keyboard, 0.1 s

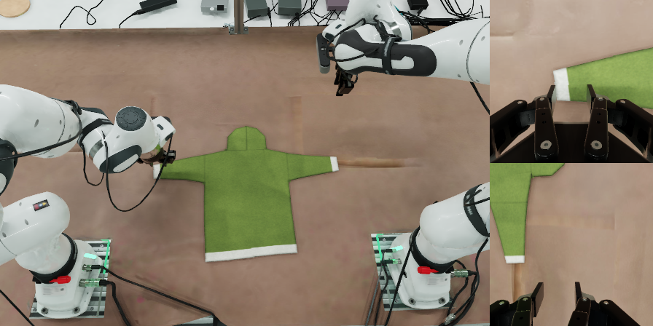R 305 896 722, 0 100 -1, -1 1 100, 43. L -276 1061 536, -3 99 16, 100 3 1, 42. Camera 1125, 1 89 45, 100 -1 0

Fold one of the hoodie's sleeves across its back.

L> a3 f2
